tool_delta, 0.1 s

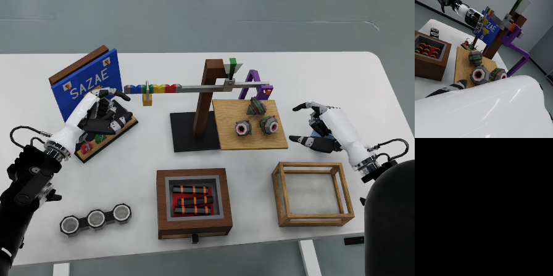R 289 715 473, -97 17 17, 7 -47 88, 55, tips -45 113 187, -44 185 202, -49 123 148, -68 130 137, -88 137 128. L -77 694 473, 94 -24 23, -24 -1 97, 30, tips 36 111 189, 39 177 201, 43 125 148, 65 130 140, 85 134 133. Camera 850, 11 86 51, 99 -13 0

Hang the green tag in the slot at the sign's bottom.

R500500500500500500505t500501500i500499500 L500500492500501500506t500500500i500499500m500500500
